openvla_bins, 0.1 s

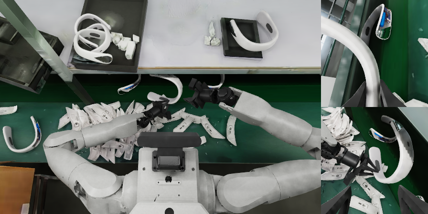R 134 -62 1076, -67 -11 74, 45 -85 28, 60. L 44 -27 1342, 70 -49 51, 14 80 58, 17. Camera 1386, -1 -34 -94

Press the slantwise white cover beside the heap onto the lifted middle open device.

136 129 129 128 128 127 173 131 123 132 114 124 126 0
